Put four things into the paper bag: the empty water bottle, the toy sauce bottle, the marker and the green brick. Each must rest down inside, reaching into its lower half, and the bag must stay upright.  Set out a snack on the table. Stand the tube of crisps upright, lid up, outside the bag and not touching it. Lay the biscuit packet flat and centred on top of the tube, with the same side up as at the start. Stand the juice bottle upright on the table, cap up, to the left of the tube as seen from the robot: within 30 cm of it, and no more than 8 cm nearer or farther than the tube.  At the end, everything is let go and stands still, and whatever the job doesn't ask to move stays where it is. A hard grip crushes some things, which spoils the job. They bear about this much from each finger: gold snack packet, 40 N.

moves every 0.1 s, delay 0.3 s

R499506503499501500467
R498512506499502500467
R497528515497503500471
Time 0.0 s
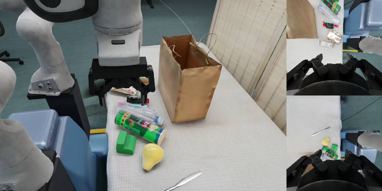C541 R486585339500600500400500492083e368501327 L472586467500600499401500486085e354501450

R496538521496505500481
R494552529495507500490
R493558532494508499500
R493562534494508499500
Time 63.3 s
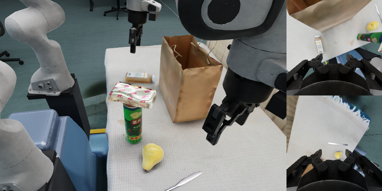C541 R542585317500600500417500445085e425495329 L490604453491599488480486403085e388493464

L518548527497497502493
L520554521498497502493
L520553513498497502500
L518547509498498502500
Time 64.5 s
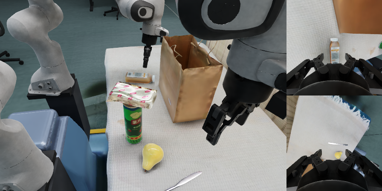C541 R542585317500600500417500445085e425495329 L502639472486597481490479403078e426502454

L498506499500501503500
L495511498500501505500
L492524496501501508500
L490532494501501509500
L490536493501501506500
L493534494
L494520496
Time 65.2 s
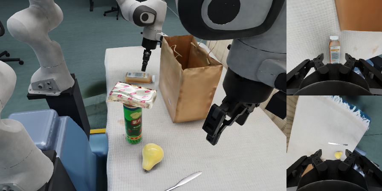C541 R542585317500600500417500445085e425495329 L498648470475595482491479403078e431505452

L495512498
L500503499499500500460
L500502500499500500460
L500501500500500500460
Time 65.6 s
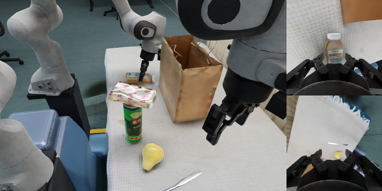C541 R542585317500600500417500445085e425495329 L495658468474595482491479403076e438510450

L500500500500500500460
L500500498500500500460
L500500499500500500460
L500500499500500500460
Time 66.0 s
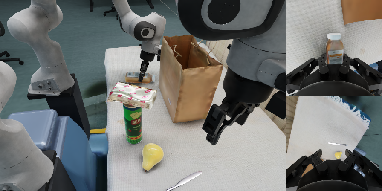C541 R542585317500600500417500445085e425495329 L495659469474595482491479403053e439510450

L500500498500500500460
hold
hold
L500493498
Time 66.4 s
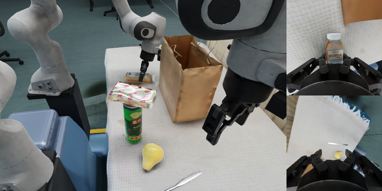C541 R542585317500600500417500445085e425495329 L495659469474595482491479403053e437509450

L500486498
L498474497498502498490
L497466497496503495490
L493471491491507488490
L490480485488511483490
L489490481485511480490
L490492480484512479490
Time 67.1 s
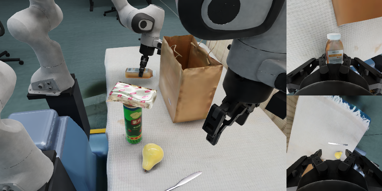C541 R542585317500600500417500445085e425495329 L495647465484595475479472406053e427503453

L493490480483513478490
L491490480483513478490
L491490480483512478490
L492490480483512478490
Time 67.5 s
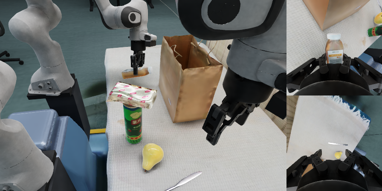C541 R542585317500600500417500445085e425495329 L491643457505589454452462421053e418498458

L492489481483513478490
L492488480483513478490
L492489482483512478490
L491491481484513478490
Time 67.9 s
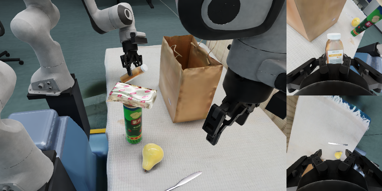C541 R542585317500600500417500445085e425495329 L487640450519573434429463440053e415498460

L492490481483513478490
L492489482483513479490
L492492484484512480490
L492495485486511482490
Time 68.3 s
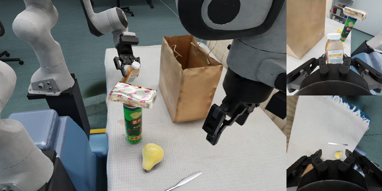C541 R542585317500600500417500445085e425495329 L483635441523547415410478463053e422500463

L495503488489509487490
L496510491491507490490
L499513496495504494490
L499512498497502498490
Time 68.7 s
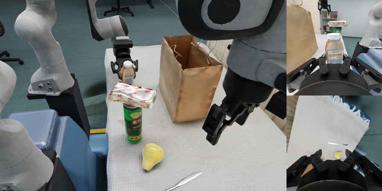C541 R542585317500600500417500445085e425495329 L480635435518522404402499482053e435509466

L501503500
L501497499
L500496500
L500496500
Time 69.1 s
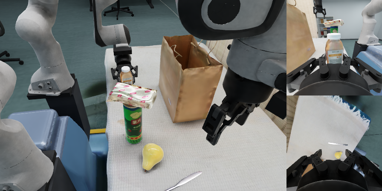C541 R542585317500600500417500445085e425495329 L479640434516519403401501484053e442514468

L500497500
L500497499
L500498500
L500498500
L500498500
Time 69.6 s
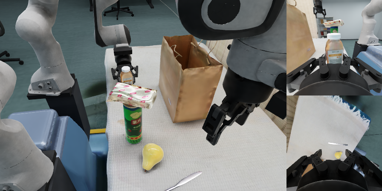C541 R542585317500600500417500445085e425495329 L479639434516518403401502484053e442514468

L500498500
L500498500
L499498500
hold
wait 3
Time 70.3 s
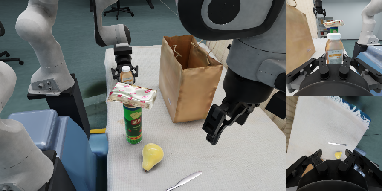C541 R542585317500600500417500445085e425495329 L479639434516518403401501484053e443515468

L500501500
L500503500
L500506500
L500508500
L501509500
L502508499
L502507499
L500500500
L500500500500500500490
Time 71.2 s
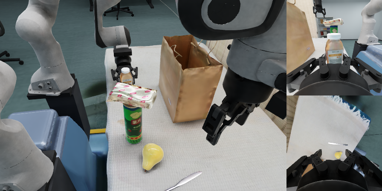C541 R542585317500600500417500445085e425495329 L479641434515517403401501485053e444516468

hold
hold
hold
L500501500500500500532
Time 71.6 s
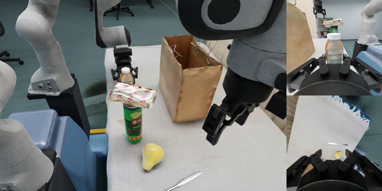C541 R542585317500600500417500445085e425495329 L479641434515517403401501485053e444516468

L500501501500500500532
L500500501500500500532
L500501501500500500525
L499501505500500500516
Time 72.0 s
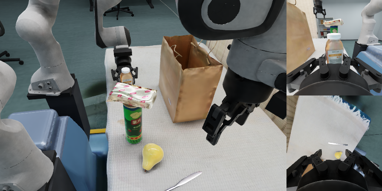C541 R542585317500600500417500445085e425495329 L479641434516517403401501484060e444516469

L498501510501500500507
L496499525
L494497535
L493488541
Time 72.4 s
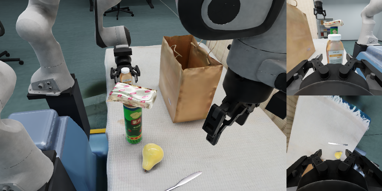C541 R542585317500600500417500445085e425495329 L479640437516517403401502484085e444516471

L493483540
L494466531
L496454525
L496454518
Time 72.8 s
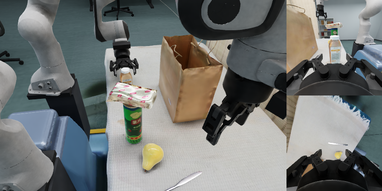C541 R542585317500600500417500445085e425495329 L476634453516517403401502484084e437513474

L496464515
L497480509
L499488505
L500496501
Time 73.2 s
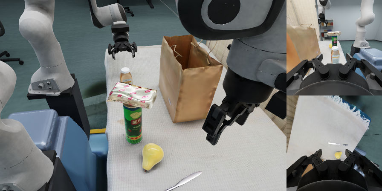C541 R542585317500600500417500445085e425495329 L475616461516517403401502484084e427505475

hold
L500502500
L500502500
L500502500
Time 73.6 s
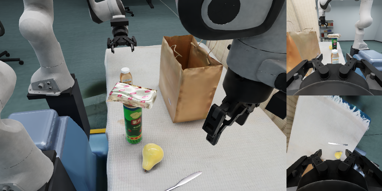C541 R542585317500600500417500445085e425495329 L475614462515517403401502485084e424503475

L500502500
hold
hold
hold
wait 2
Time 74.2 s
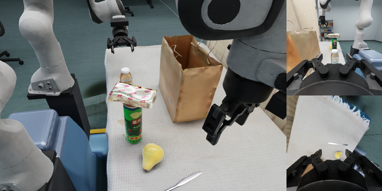C541 R542585317500600500417500445085e425495329 L474614462515517403401501485084e424503475

hold
hold
hold
hold
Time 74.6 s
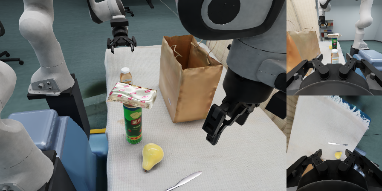C541 R542585317500600500417500445085e425495329 L474614462515517403401502485084e424503475

hold
hold
hold
hold
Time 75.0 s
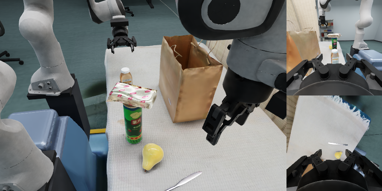C541 R542585317500600500417500445085e425495329 L474614462516517403401502484084e424503475

hold
hold
hold
hold
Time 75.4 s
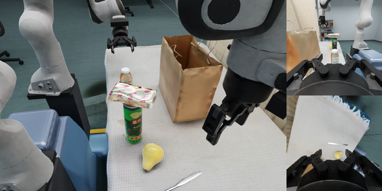C541 R542585317500600500417500445085e425495329 L474614462516517403401502484084e424503475

done
